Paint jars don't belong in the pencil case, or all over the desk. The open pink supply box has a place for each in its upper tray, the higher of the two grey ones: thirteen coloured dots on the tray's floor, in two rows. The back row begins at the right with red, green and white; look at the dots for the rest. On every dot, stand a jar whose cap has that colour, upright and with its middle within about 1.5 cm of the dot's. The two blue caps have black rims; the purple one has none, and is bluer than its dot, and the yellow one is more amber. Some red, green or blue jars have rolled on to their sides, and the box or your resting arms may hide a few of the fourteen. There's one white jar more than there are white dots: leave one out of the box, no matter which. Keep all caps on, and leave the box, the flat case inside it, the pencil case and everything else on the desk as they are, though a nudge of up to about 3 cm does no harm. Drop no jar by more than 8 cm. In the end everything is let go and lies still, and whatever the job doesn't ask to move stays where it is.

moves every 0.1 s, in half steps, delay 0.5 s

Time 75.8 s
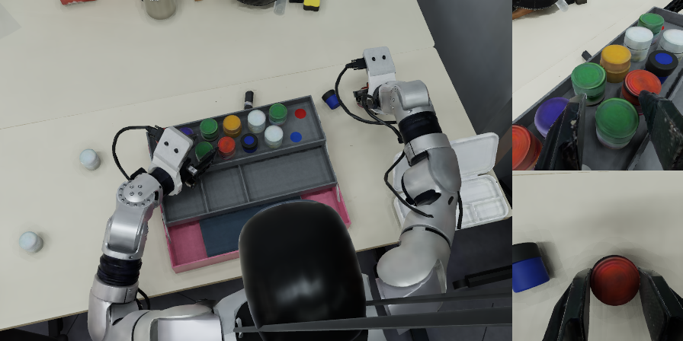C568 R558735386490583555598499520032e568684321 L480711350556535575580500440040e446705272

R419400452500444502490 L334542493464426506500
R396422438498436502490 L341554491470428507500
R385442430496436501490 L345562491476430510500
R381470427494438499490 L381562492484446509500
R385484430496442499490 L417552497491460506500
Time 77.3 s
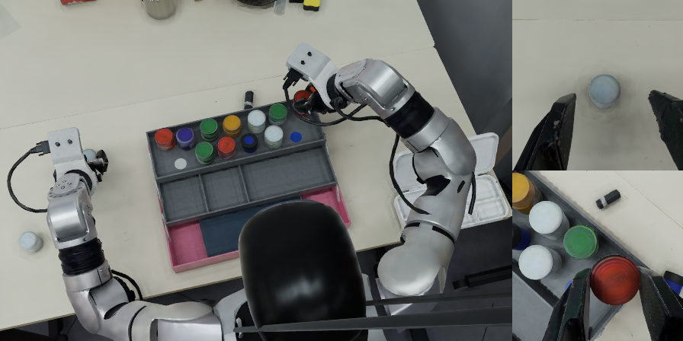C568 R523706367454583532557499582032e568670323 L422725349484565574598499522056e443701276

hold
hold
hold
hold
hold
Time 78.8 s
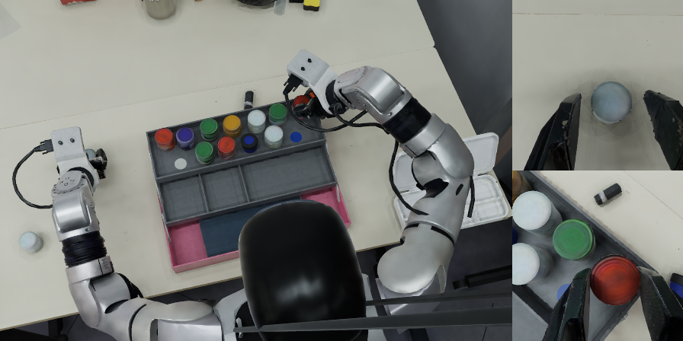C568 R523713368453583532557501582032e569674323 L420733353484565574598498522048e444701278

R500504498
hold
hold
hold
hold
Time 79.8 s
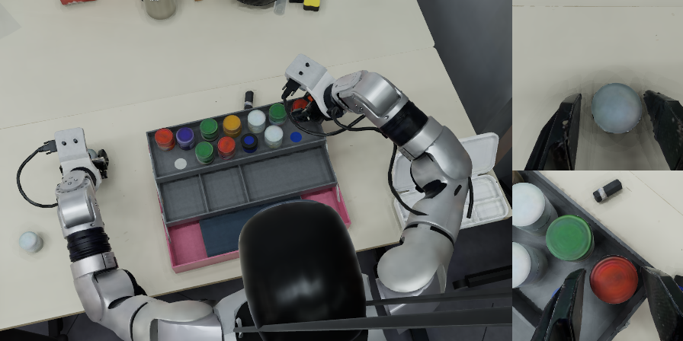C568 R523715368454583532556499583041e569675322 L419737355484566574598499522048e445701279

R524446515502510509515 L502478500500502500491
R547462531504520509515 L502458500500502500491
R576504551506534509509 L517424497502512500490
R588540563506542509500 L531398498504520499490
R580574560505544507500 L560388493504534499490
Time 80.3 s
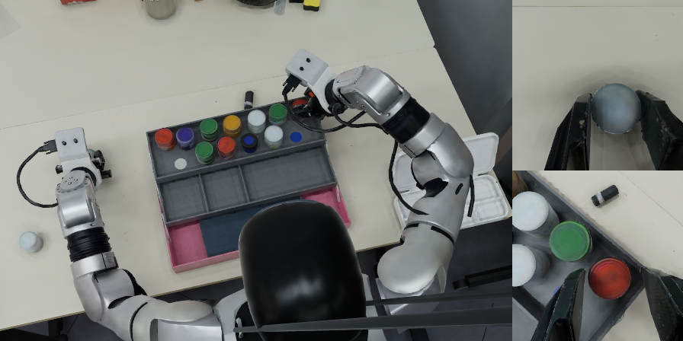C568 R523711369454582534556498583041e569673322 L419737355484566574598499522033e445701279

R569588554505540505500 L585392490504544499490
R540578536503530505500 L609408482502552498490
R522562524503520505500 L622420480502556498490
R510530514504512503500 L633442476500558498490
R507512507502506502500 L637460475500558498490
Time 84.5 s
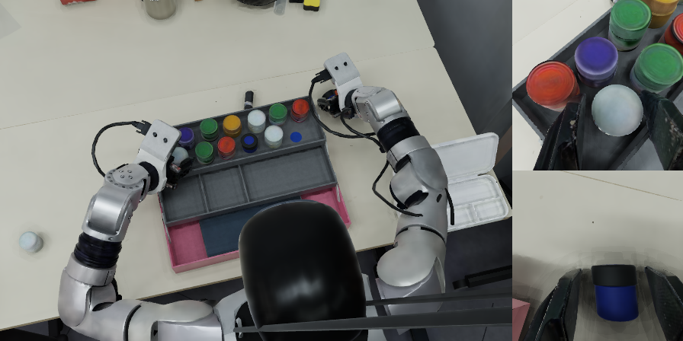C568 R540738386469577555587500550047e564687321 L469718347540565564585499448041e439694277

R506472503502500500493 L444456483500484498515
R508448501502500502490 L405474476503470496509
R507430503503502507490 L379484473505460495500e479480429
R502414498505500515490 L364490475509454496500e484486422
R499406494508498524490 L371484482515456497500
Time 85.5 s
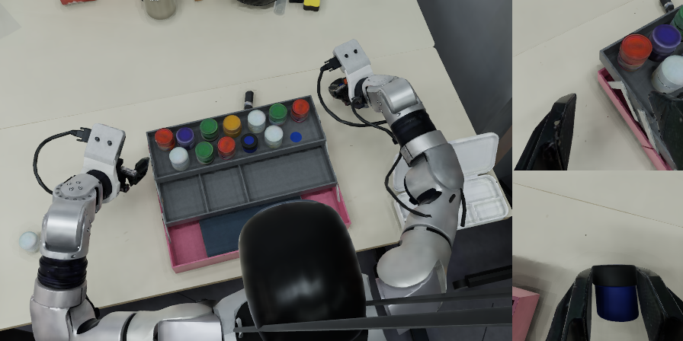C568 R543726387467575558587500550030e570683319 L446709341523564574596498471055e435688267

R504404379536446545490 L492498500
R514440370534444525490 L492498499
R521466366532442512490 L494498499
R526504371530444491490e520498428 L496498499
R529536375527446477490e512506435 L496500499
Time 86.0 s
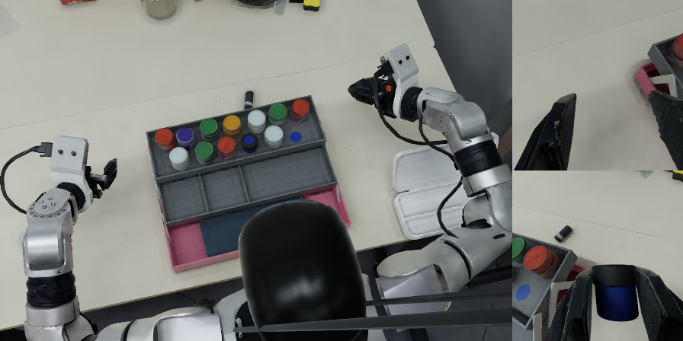C568 R548707372431547556571527565030e588681304 L434708340512559580599499486055e435689261

R529574387520450457490
R529600398515454444490
R525620419510460435490
R523630433509464432490
R519614455507474440490
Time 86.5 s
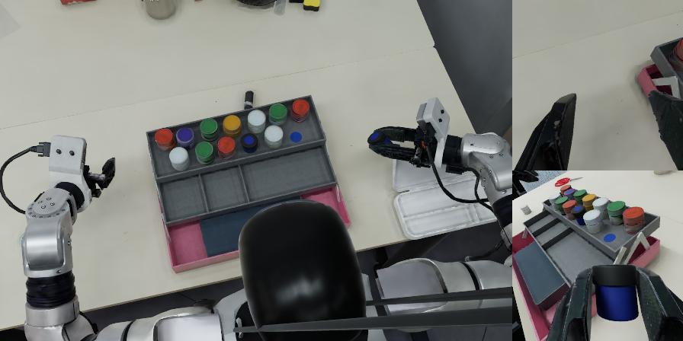C568 R553705343409531528536522591030e597678285 L433708340511558580599499487055e435689261

R516592466507482452490
R512562482503492472490
R510544488500498488490
R507528493
R509522494
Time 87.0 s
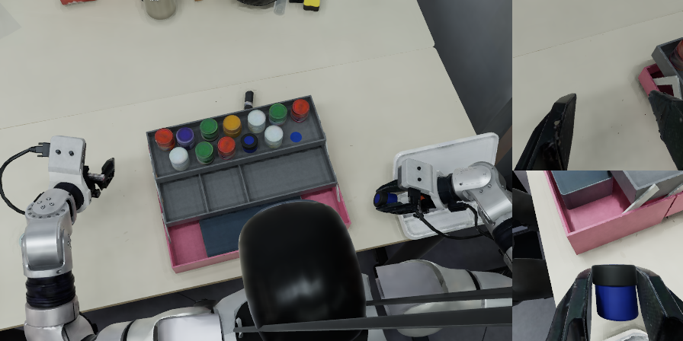C568 R559727326425566506510503599030e598678279 L433708340511558580599499487055e435689261

R509512496496504497522
R509508496496504497522
R509506496496504499516
R507504495
R507504497
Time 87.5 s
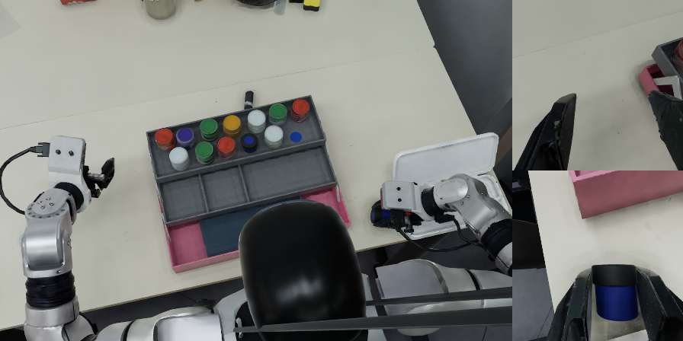C568 R559737323435576503503498600030e597680280 L433708340511558580599499487055e435689261

R507504497
R507504497
R505502497
hold
hold
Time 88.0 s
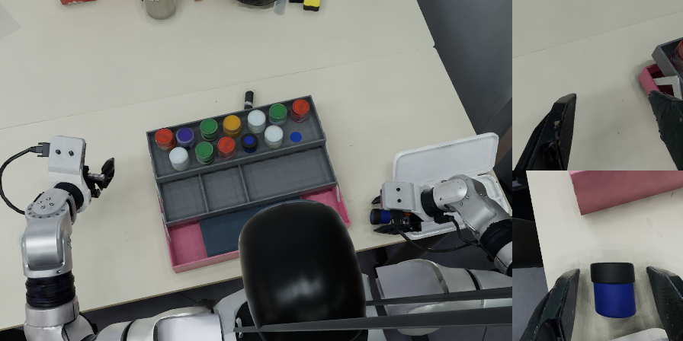C568 R559738323436577503503498600050e597680280 L433708340511558580599499487055e435689261

hold
hold
hold
hold
R500488498492496499500
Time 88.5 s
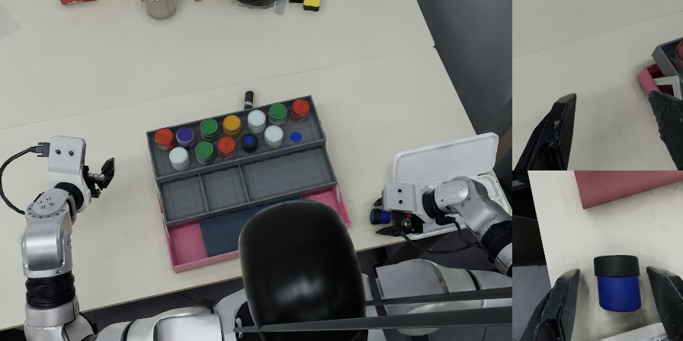C568 R560739322436577503504499600050e597680280 L433708340511558580599499487055e435689261

R502474498484492497500
R502452498471488491500
R503436494462486485500
R502446490457490468506
R503462486457496455506
R505482483468504443500
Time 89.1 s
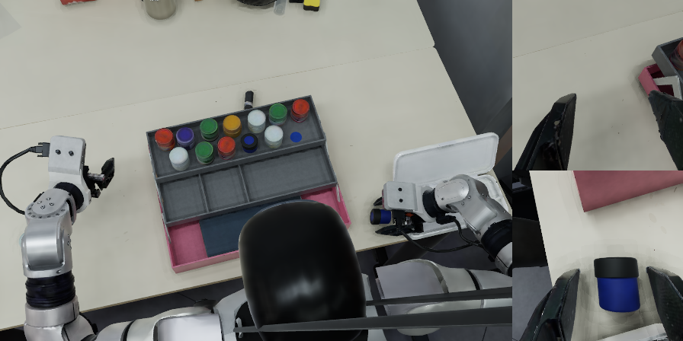C568 R560737323436577501503502600050e597680281 L433708340511558580599499487055e435689261

R516492481477508437500
R519496483496510434500
R518494491510510435500
R511504494528498440500
R508512500541486445500e470492549
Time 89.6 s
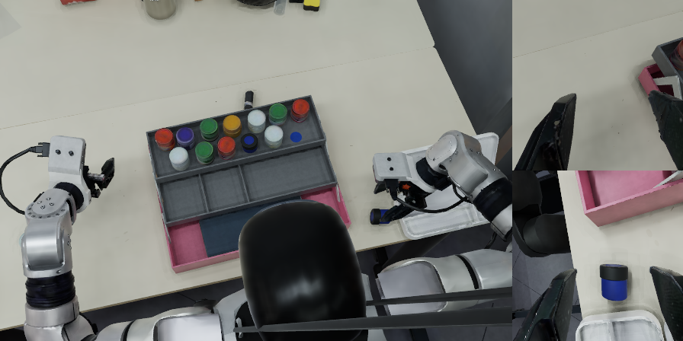C568 R559724324451584477497525597055e595673292 L433708340511558580599499487055e435689261

R508516501541480457500e476492540
R509516498535478468500
R509514498520486481500
R506506503512492492500
R505500507507498497500
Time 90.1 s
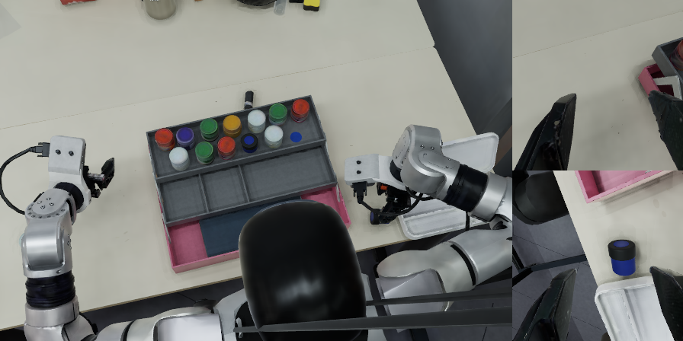C568 R558721323491598483509518598055e591671302 L433708340511558580599499487055e435689261

R500498508
R500496510506498499500
R500496510
R501498506
R501498504
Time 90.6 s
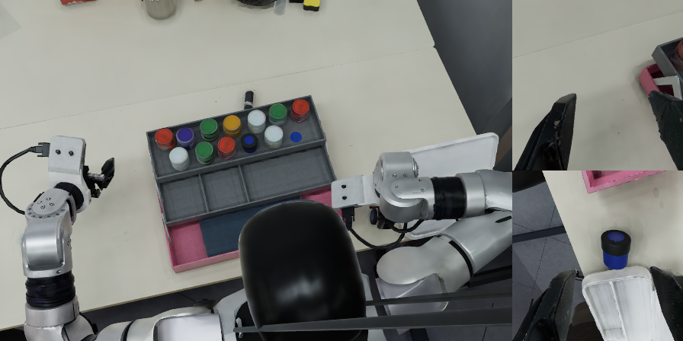C568 R559723321509600499500501600055e587671308 L433708340511558580599499487055e435689261

hold
hold
hold
hold
R500526502
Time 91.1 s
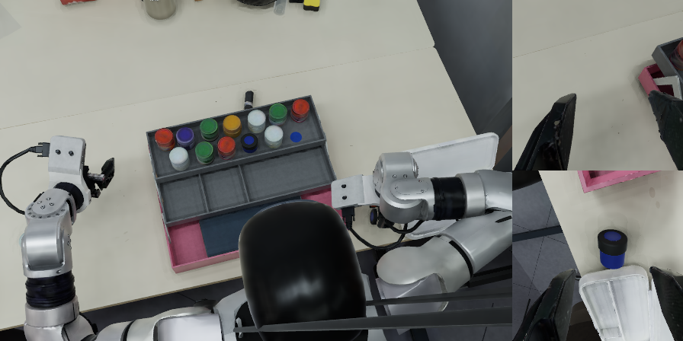C568 R559723322509600501499499600055e587671308 L433708340511558580599499487055e435689261

R499550504
R499568504498502500492
R503568507500502500491
R503552505502502500494
R502536502
R497516504
R498508502
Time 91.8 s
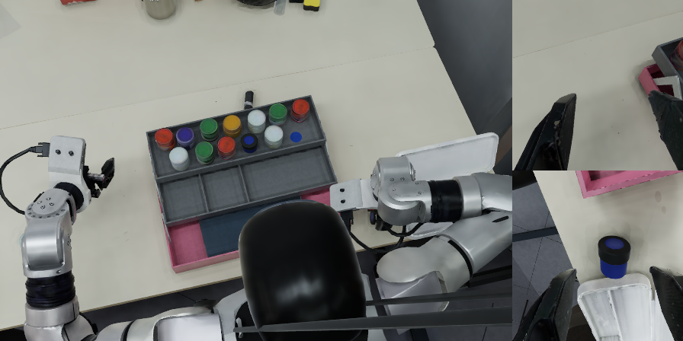C568 R559728322509600501498499600054e587674308 L433708340511558580599499487055e435689261

hold
hold
hold
hold
hold
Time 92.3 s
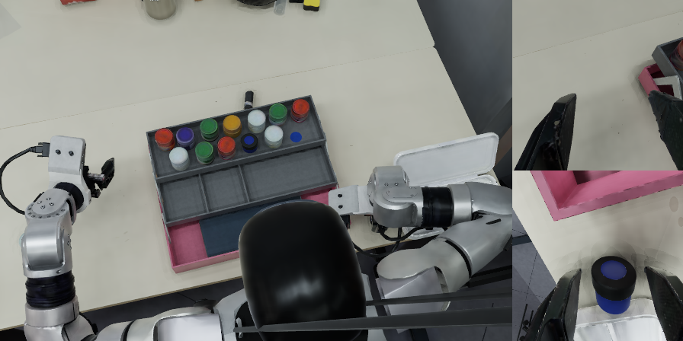C568 R560736323509600502500498600047e587680307 L433708340511558580599499487055e435689261

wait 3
R500500498500500500474
R500500500500500500474
R500500500500500500484
R500500500500500500493
R500500500500500500493
R500500500500500500493
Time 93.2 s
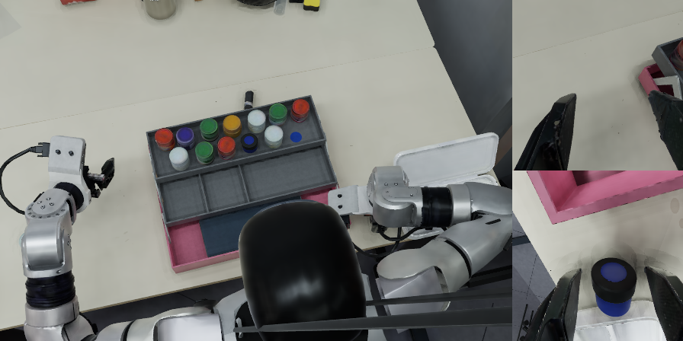C568 R559737323509600502500498600043e587680307 L433708340511558580599499487055e435689261

R498476502497500504490
R497450504495502505490
R483412513488514518490
R468390518482526531490
R439382544488534555490
R417382564497536573490
R399400583512526588490
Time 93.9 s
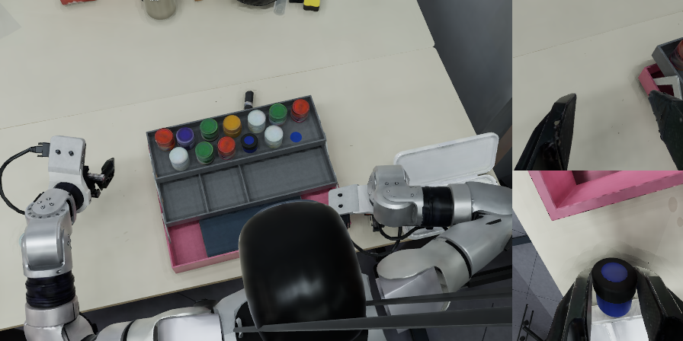C568 R560735324509600502500498600029e587679307 L433708340511558580599499487055e435689261

R391414592523514594490e493546503
R392434598535512594490e488572500
R394442600542516593490
R401458595541526587490
R413464594538534580490
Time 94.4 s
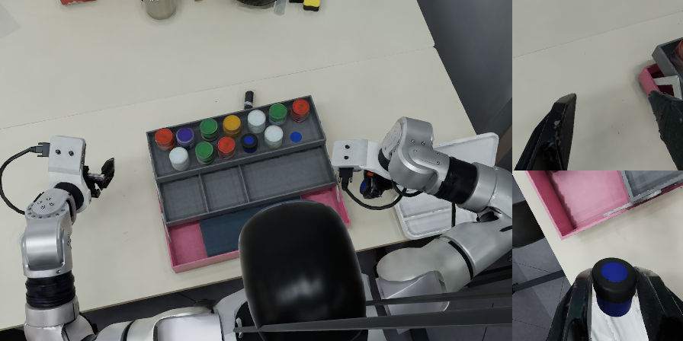C568 R550714331476597496517508598029e588674306 L433708340511558580599499487055e435689261

R437474576529534562490
R458484559520530544490
R483488536512518523490
R493490517508508510490
R501490506506502503490
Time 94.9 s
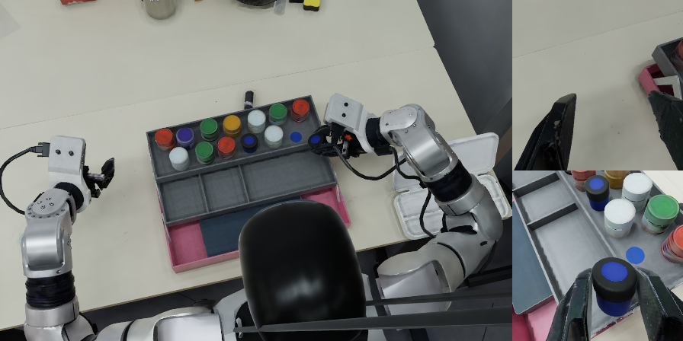C568 R526708349422559520527503596029e583692305 L433708340511558580599499487055e435689261

R498490500
R498490500
R496490499
R496492497
R498494500
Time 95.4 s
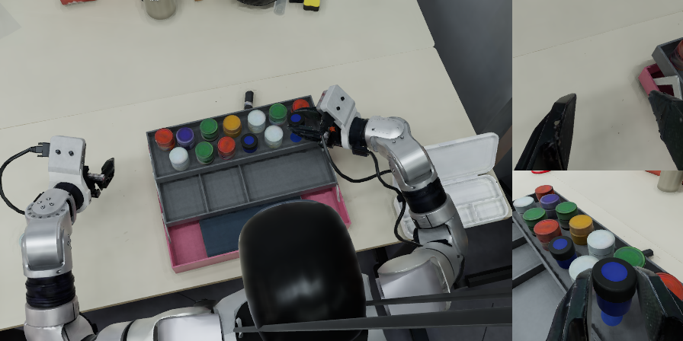C568 R519708358415536539542502591029e576703302 L433708340511558580599499487055e435689261

R498494500
R498496498
hold
hold
hold
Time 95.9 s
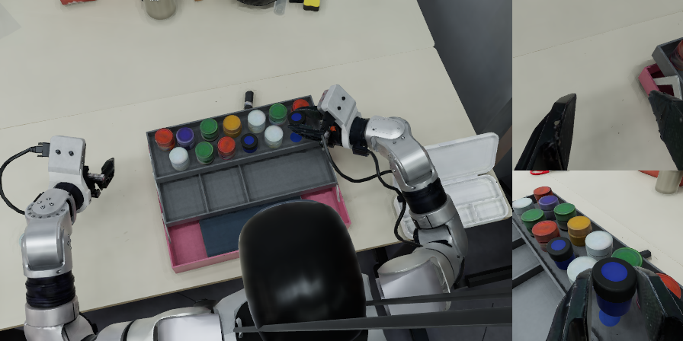C568 R519708358415535539542501591029e576703302 L433708340511558580599499487055e435689261

hold
hold
R502504498504500511490
R504508499510500522490
R504520501510500520490
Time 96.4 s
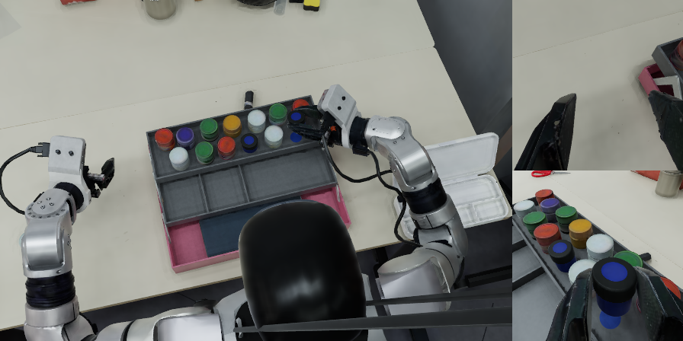C568 R519707358415535539542501591029e576704302 L433708340511558580599499487055e435689261

R505530505508502512490
R504536503
R500544498
R498536498
R498530498
R498520498500498498514
R498514498498498498509
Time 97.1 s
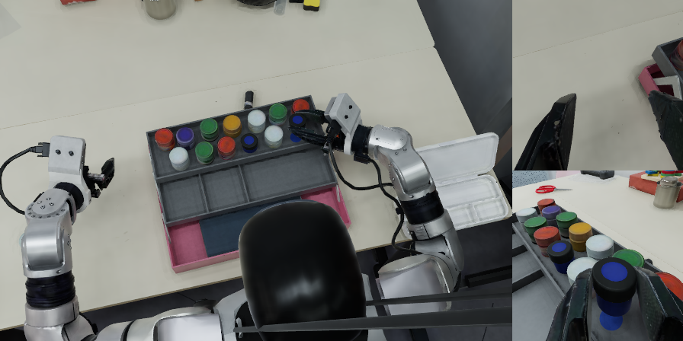C568 R519710358412523541542502591029e575707297 L433708340511558580599499487055e435689261

R498510498498500498506
R499508496
R498508498
R497506495
R498506498
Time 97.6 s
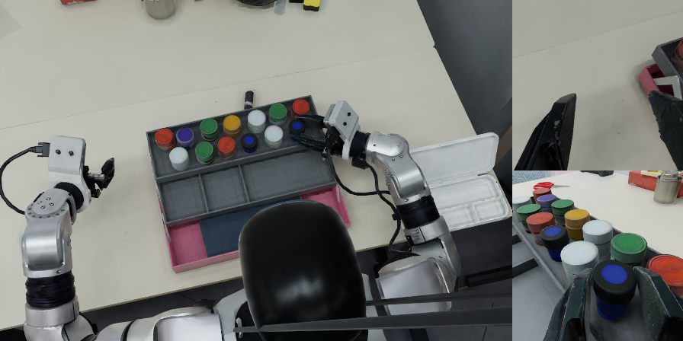C568 R520715358412522541542501591035e574709295 L433708340511558580599499487055e435689261

R498504498
hold
hold
hold
hold
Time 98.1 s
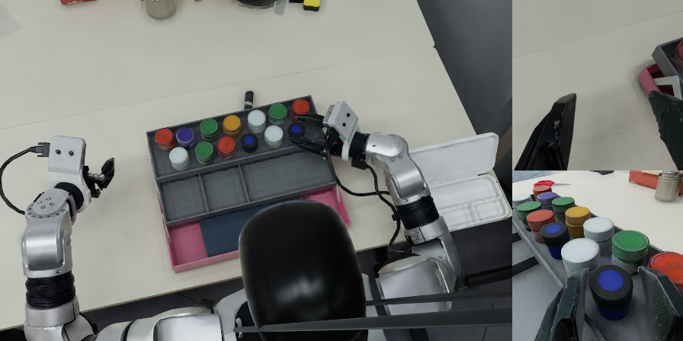C568 R519716358412523541542502591038e574709295 L433708340511558580599499487055e435689261

R500486500
R500474500
R502450502
R502428502500502502500
R531432510490514500518
R559444513480526498518
R595468524470544488511
R611484527465554479500
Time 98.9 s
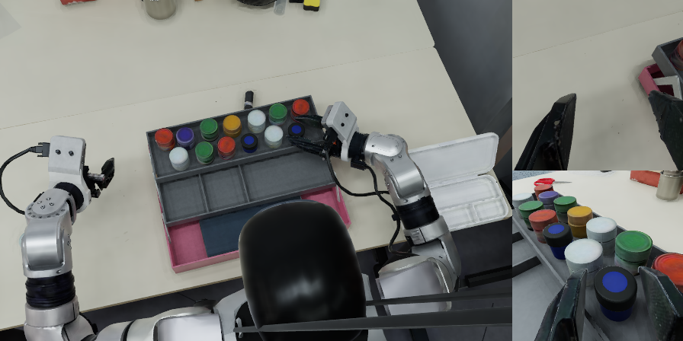C568 R519714357412524541542502591038e574708296 L433708340511558580599499487055e435689261

R631506529467560467500
R639518528473562460500
R620524524482550464500
R590524519491538472500
R554516514497522485500
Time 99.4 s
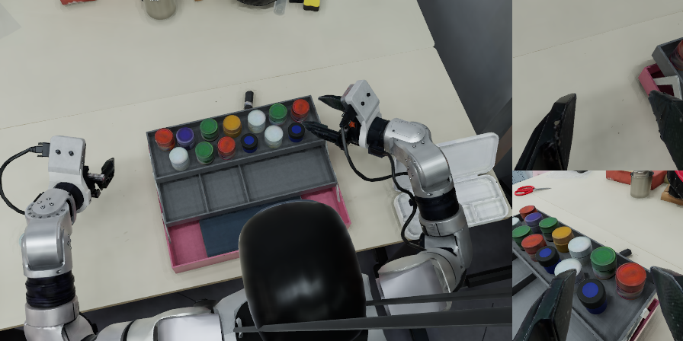C568 R529703360422533552558509581055e578704299 L433708340511558580599499487055e435689261

R533508510500512492500e513490494
R517500505e511490496
R507498503
hold
R504498503
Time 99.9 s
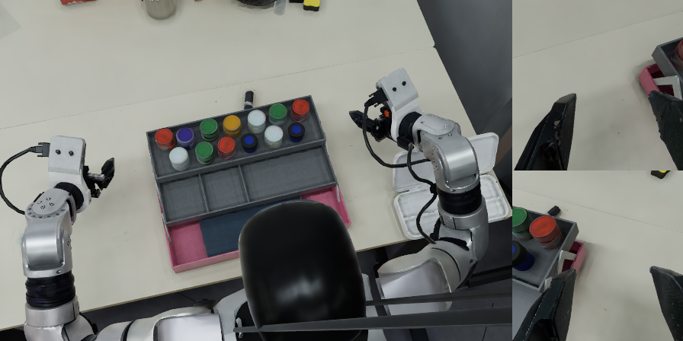C568 R551706363454557568583502555055e582698302 L433708340511558580599499487055e435689261

R504498503
R502496502
hold
hold
hold
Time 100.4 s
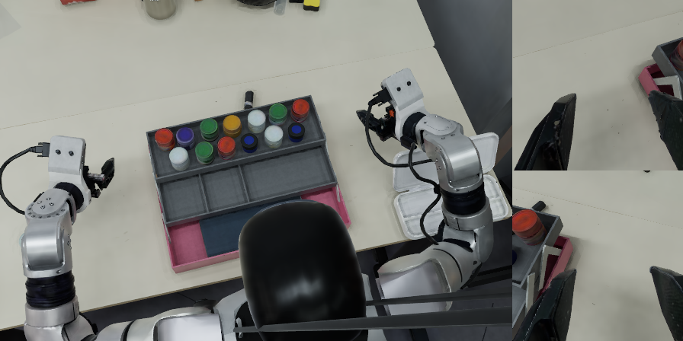C568 R554707364458559569585500552055e583697301 L433708340511558580599499487055e435689261

hold
hold
hold
hold
hold
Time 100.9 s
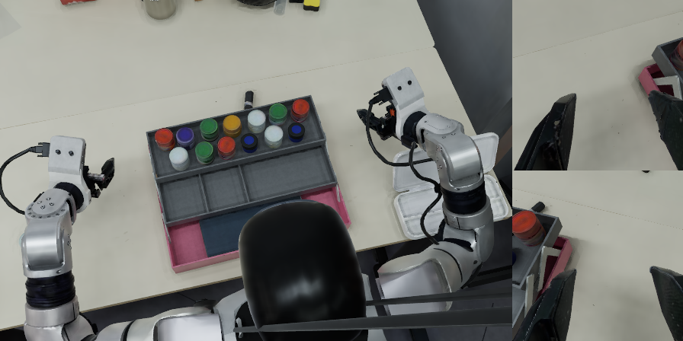C568 R554707364458559569585500552055e583697301 L433708340511558580599499487055e435689261

hold
hold
hold
hold
hold
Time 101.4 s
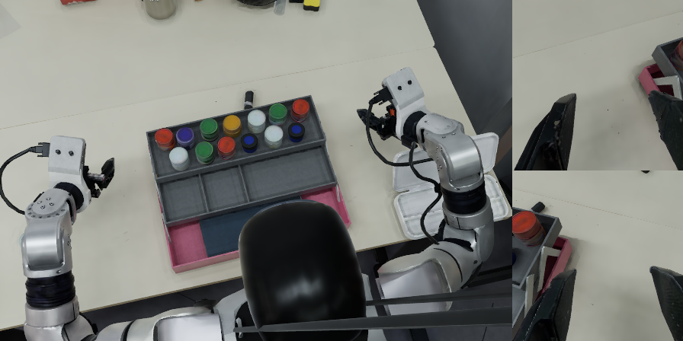C568 R554707364458558569585500552055e583697301 L433708340511558580599499487055e435689261

hold
